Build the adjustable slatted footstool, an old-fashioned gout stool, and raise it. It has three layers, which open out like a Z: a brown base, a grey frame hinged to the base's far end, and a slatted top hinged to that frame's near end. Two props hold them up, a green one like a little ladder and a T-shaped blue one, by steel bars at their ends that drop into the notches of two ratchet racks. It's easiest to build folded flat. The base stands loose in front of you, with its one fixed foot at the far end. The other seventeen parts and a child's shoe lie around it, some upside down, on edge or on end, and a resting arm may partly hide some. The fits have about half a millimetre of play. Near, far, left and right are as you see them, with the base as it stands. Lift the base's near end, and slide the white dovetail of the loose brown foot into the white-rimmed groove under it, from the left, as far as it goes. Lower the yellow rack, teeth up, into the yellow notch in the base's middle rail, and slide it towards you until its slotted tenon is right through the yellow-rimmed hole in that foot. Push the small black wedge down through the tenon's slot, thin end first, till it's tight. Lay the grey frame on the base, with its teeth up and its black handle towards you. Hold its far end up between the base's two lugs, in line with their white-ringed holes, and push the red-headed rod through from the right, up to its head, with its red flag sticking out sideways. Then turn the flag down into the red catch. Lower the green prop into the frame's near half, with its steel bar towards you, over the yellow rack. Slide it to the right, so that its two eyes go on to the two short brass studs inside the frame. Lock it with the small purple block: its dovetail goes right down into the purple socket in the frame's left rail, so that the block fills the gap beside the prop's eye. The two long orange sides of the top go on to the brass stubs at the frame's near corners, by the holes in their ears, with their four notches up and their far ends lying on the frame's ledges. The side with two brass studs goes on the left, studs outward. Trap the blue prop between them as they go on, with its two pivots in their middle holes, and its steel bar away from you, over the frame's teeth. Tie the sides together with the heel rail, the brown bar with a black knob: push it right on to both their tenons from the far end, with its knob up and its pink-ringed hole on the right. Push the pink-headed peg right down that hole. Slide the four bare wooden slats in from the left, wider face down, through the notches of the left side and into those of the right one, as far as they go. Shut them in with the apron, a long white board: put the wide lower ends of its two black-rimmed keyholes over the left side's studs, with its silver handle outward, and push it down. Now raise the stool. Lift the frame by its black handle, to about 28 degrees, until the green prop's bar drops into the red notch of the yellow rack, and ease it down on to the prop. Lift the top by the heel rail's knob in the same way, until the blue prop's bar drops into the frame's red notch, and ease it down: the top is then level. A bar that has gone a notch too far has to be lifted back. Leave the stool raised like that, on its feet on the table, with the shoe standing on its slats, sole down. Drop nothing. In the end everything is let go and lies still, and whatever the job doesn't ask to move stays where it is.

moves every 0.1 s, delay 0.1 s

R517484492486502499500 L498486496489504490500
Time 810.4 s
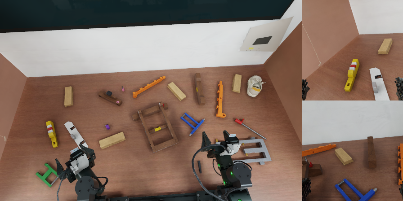C562 R566670304489510599599514510091 L417666283430505571569530566092

R534467483472504497500 L497472491479508479500
R541437478470503497500 L499446492480512470500
R534421480474496496500 L507434500486517466500
R530427483473492494500 L512440506485521465500
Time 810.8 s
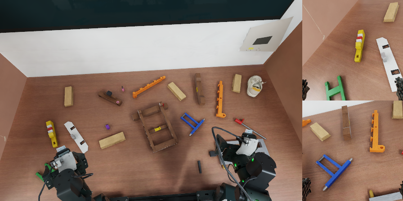C562 R583662295503555583598517485091 L411659273436550558576531557092

R534431486473490492500 L514443509484524466500
R541432486472491488500 L511440509484525469500
R548435485471493486500 L506439507484524472500
R538456490482494486500 L501454510494519486500
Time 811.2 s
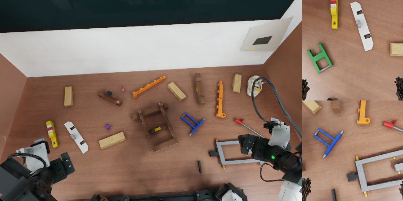C562 R593642288497584554598514484091 L415644270480588543592502539092

R526478495492496486500 L497472512503513498500
R511492495497497490500 L502485506505507503500
R505492496500498493500 L503486504505504503500
R503492497501499495500 L502489503504502502500
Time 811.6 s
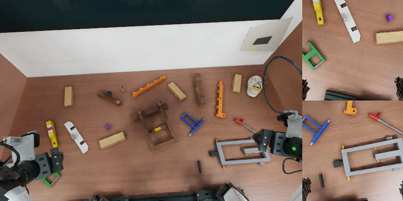C562 R600639288502588547599505486091 L414640272488589543595499530092

R502493498501499496500 L502489503504502502500
R502494498501500497500 L501492502503501501500
R501496498 L501495500
R500497499 L500498500
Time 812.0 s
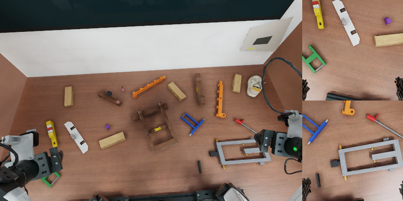C562 R600638287504588547599502487091 L414638273487588546596499528092

R500498499
hold
hold
hold
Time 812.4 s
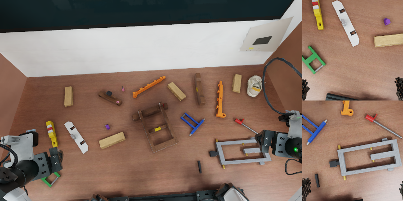C562 R600637287505588548599502487091 L414638273487588546596499528092

hold
R493498514503499500500 L504498514503501501500
R487496528505498499500 L509496528505502502500
R484496534506498500500 L512496534505501501500
R482499534505501502500 L513500534504499498500
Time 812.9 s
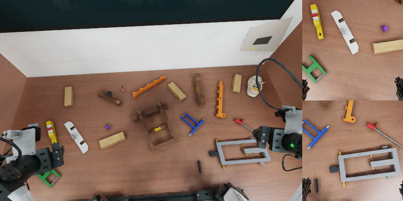C562 R597635294505584553600499493091 L416635281487584553598502522092

R483500536504502503500 L511502535504497498500
R484503534503502504500 L509504534503496498500
R485505536503503504500 L509508535501496497500
R486505537503503503500 L508510535500496497500
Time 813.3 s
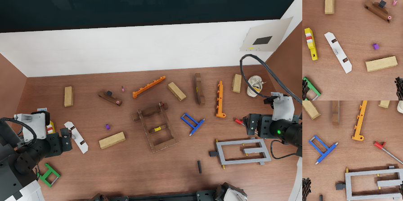C562 R590632306503579561600499497091 L421631293487578561598502518092

R486507534502502503500 L507510533500496497500
R492510523499503503500 L503511522499495498500
R493510520499503503500 L502510518499496499500
R493508520500502502500 L502509518499496499500
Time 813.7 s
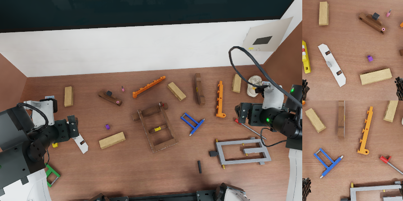C562 R586631314502577564600500497091 L423630302487575565598501518092

R492507520 L503511518498497499500
R493508518499501501500 L502511517498497499500
R495506516 L501509514499497500500
R495504515501501501500 L500508512
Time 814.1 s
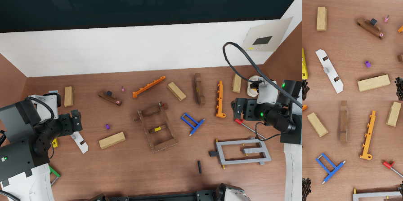C562 R584632319501576565600500498091 L425630307488574566598500517092

R496503514 L501509511498498500500
R495503514 L500510512
R495504514500501501500 L500508512499498500500
R496503513 L500507511
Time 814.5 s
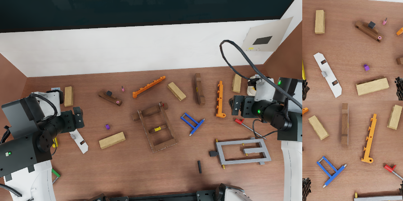C562 R583632321501575566600500499091 L426631310488574567599500517092

R497502509 L500507507
R498503507 L499508505498498499500
R498503507 L498508505498498500500
R498503507 L498508505498498500500
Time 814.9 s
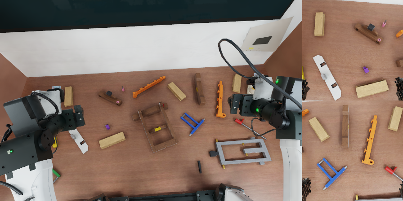C562 R583632322501575566600500498091 L426630311488573567599500517092

R498503507 L498508504497497500500
R499503505 L499508503497498500500
R499502503 L499506501
L499503500
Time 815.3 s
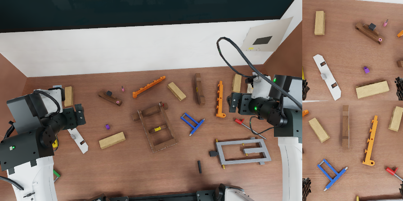C562 R582632324501575566600501497091 L426632312487574566598501518092

L500503499
L501503500
L501502500
hold
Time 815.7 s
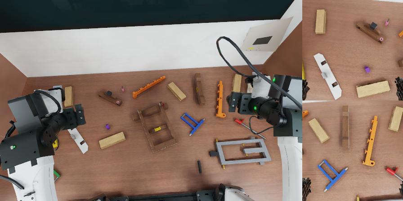C562 R582632324501575566600501497091 L426632312487574565598501519092

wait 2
R477505498498485499500 L518507490499516500500
R454510497497471498500 L536513480498532501500
R436515495495460497500 L550514471498546501500
R429520492494455498500 L558509469501554502500
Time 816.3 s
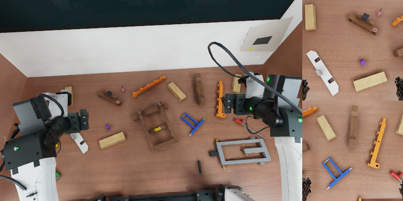C562 R572633324490576565599499517091 L433638307501579562600500498092

R427523491493453498500 L559507470503558502500
R427522490493452498500 L560509470504559501500
R426521489493451499500 L560509470505560500500
R427515490495451499500 L560508470506560500500
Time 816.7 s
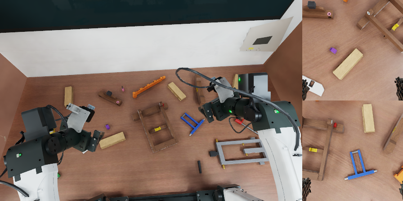C562 R549641321466582546580500560091 L450644296533582548585497447092

R450505492499465501500 L560509471506560499500
R473499493501479502500 L558511471505559498500
R490495494502490503500 L539506481506541498500
R493494494501493503500 L521500491507524497500
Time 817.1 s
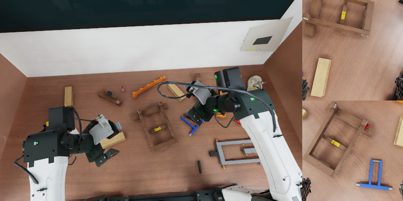C562 R538644320456583534562500579091 L467648287553582521543496410092

R494496494501495503500 L509496496505511497500
R495496495500495503500 L507496497503507497500
R496496495500496502500 L506496497502505496500
R498497497 L506496497501504496500
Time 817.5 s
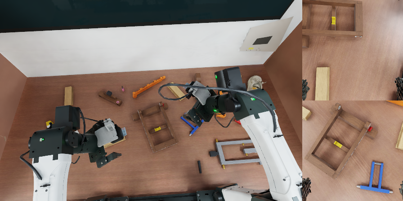C562 R537643319454583532559501581091 L468648286555581521536499407092

R499498499 L505497498501502497500
L503498499
hold
hold
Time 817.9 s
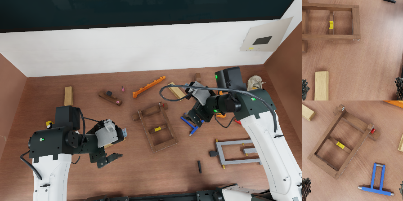C562 R537643319452582532557502582091 L469647286557580520534499406092

hold
hold
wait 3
R511513519500509500463
R521527537499516499463
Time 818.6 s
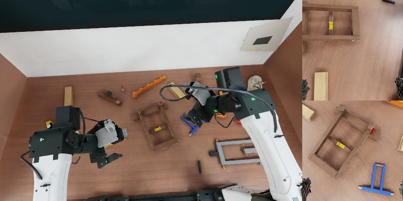C562 R536642320452581533557500582072 L470647286557579520534499406092

R531543549496522499482
R537560552490526498500
R538563552489528497500
R538561551490528497500
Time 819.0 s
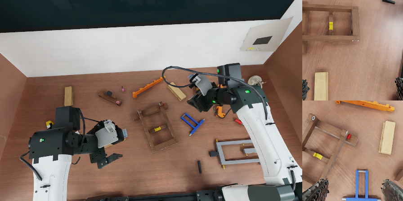C562 R544652339459580544573500568055 L470647286557579520534499406092

R539559550491529498500
R541560550491529498500
R542560549491530498500
R542555552493530498500
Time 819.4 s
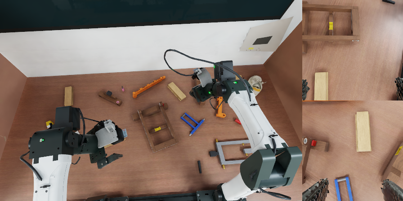C562 R553669356471583547588503548054 L470647286557579520534499406092

R542548555495530498500
R542545555496530497500
R542546554496530497500
R542548553497530497500
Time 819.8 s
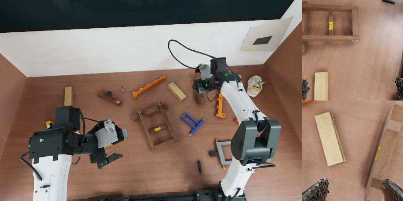C562 R563683374485586549597503524054 L470647286557579520534499406092

R535551543498524498500
R527554531498518498500
R519540516498512498500
R513524507498508498500
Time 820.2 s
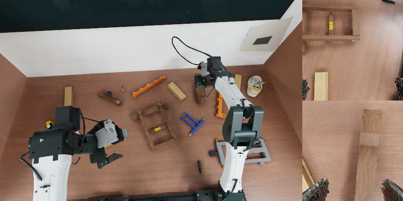C562 R568698386494587549600503507054 L470647286557579520534499406092

R511510504500506498500
R511505505501505498500
R511508503500505498500
R511508502500504497500
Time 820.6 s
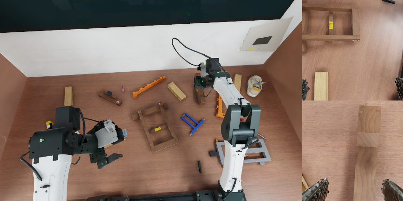C562 R569698387495587550600503505054 L469647286557579520534499406092

R509508501499504498500
R506508500499503498500
R503507499
R501504499
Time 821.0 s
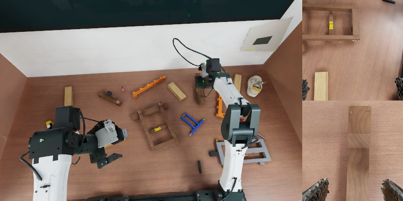C562 R571699387499587550600501502054 L469647286557579520534499406092

R500502499
R499502498
R499502498
R499502498
R499502498
R499502498
R499502498
R499502498
R499502498
R499502499
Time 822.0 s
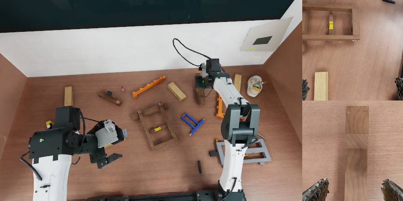C562 R571700387499587550600500501054 L469647286557579520534499406092

hold
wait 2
R500508502
R500516505
R500516504
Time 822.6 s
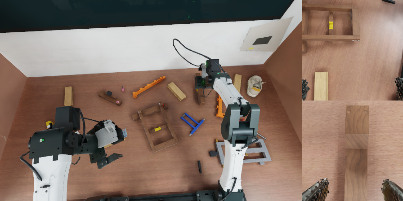C562 R571700388499586551600500501054 L469647286557579520534499406092

R500521502
R501518504
R501516505
R501512503
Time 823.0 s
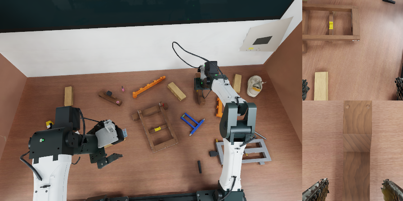C562 R571707389499587550600500501054 L469647286557579520534499406092

R501509503
R501506504
R501508504
R501510504
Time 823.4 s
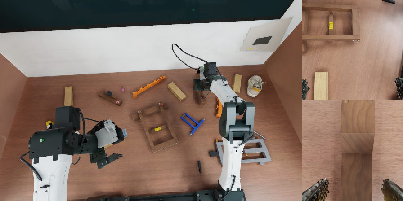C562 R571709390499587550600500501054 L469647286557579520534499406092

R501510504
R501508505
R501502506
R501499505
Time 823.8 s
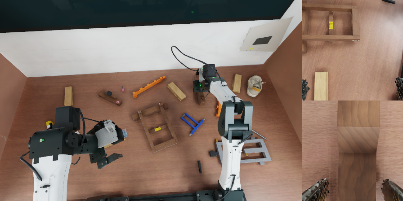C562 R572713389499587548600500501054 L469647286557579520534499406092

R501497505
R501496506
R501496505
R501496505
R501496505
R501496505
R501496504
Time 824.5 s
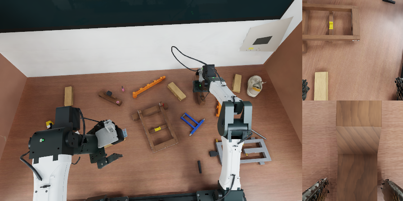C562 R572713390499587549600500501054 L469647286557579520534499406092

R501497503
R501498501
hold
hold
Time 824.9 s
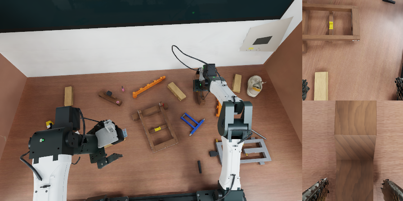C562 R572712391499587550600500501054 L469647286557579520534499406092

hold
hold
R499500500500500501460
R499500500500500501460
R500500500500500500467
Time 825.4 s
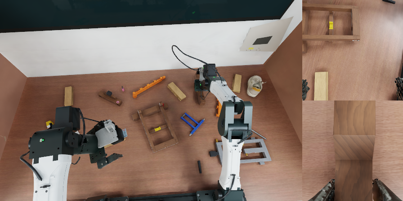C562 R572712391499587550600501501028 L469647286557579520534499406092

R500500500500500500473
R500500500500500500473
R500500500500500500473
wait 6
R499485499 L505502499496487492462
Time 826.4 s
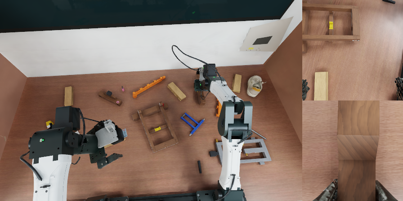C562 R572712391499587550600501501028 L469647286557579520534499406092

R499470498500501501490 L509504498492474484462
R486462484499503509490 L514504493486465475483
R473455474501505516490 L517502491481461468500
R458450459502507525490 L518502492476462463500
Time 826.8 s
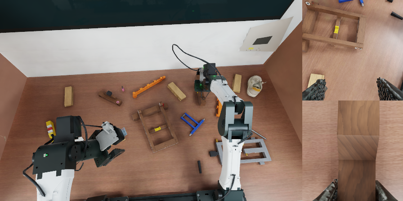C562 R571711386496590544600505499028 L473650285562570535557490418054

R448445453502508530490 L518502492472463459500
R441445451502509533490 L518502492469467457500
R436449449501509535490 L518503491466470455500
R435454446500509536490 L517503490463475454500
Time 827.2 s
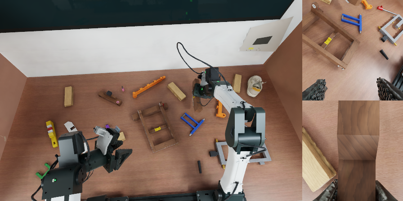C562 R558700370477586545594532488028 L478651284572552546569453446054

R436457443498509536490 L517504489461479453500
R438457442497509536490 L518504489458484453500
R438457441497509537490 L518505488456489453500
R440458440496509537490 L519506487452494455500
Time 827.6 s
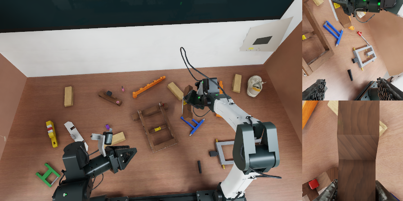C562 R542691354455575548578560479028 L483652283581529550547415474054

R441460437494508537490 L519508485449499456500
R442463436492508537490 L520509485446504460500
R444465436491508537490 L519510485444507463500
R446467436490508536490 L528510492453507472500
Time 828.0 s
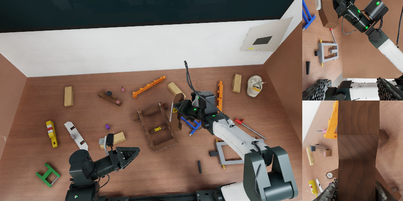C562 R525681336436557552551582474028 L489654281591510541508401507054

R449469436489508536490 L536511500462505481500
R452471437488509535490 L525512506471501490500
R457474440487511534490 L508511512478494496500
R476483461488511524490 L498507512488493499500
